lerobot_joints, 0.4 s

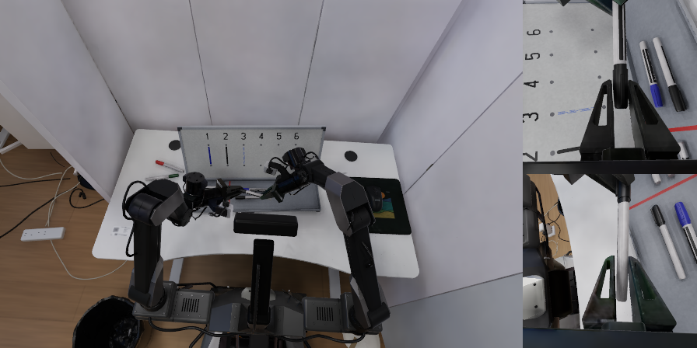R joints 31 130 -103 37 42 -30, 347 10 143, -15 75 -65, 89 -19 -42, 13. L joints -19 115 -29 -65 -38 89, 361 101 140, 48 -81 -34, -45 10 -88, 15. Camera -109 5 1059, 51 2 -86, 8 -100 3
{"right_j1.pos": 31.0, "right_j2.pos": 130.3, "right_j3.pos": -103.2, "right_j4.pos": 36.8, "right_j5.pos": 41.6, "right_j6.pos": -29.6, "right_grip.pos": 14, "left_j1.pos": -18.8, "left_j2.pos": 115.0, "left_j3.pos": -29.3, "left_j4.pos": -65.3, "left_j5.pos": -37.6, "left_j6.pos": 88.6, "left_grip.pos": 16}

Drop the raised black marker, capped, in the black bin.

{"right_j1.pos": 30.3, "right_j2.pos": 129.2, "right_j3.pos": -100.9, "right_j4.pos": 35.9, "right_j5.pos": 41.8, "right_j6.pos": -30.4, "right_grip.pos": 0, "left_j1.pos": -17.3, "left_j2.pos": 114.6, "left_j3.pos": -29.4, "left_j4.pos": -64.2, "left_j5.pos": -38.9, "left_j6.pos": 89.3, "left_grip.pos": 0}
